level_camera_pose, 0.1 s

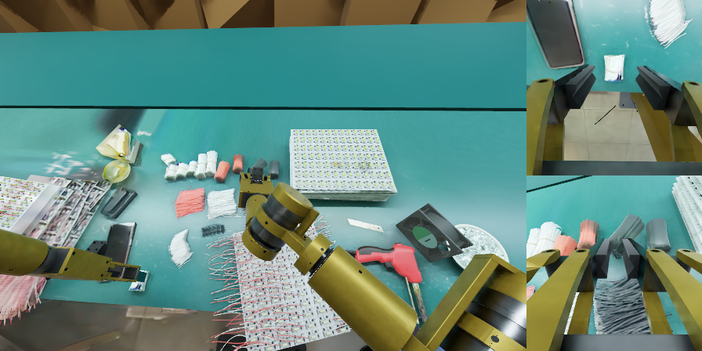R -55 570 373, -10 64 76, 98 20 -4, 17. L -357 554 65, 0 100 1, 100 0 -4, 56. Camera 626, -4 84 53, 100 4 0
R486643343490564576598520496017 L411638266500600501600500496056

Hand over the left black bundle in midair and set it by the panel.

R486643343490564576598520496011 L411638266500600501600500496058
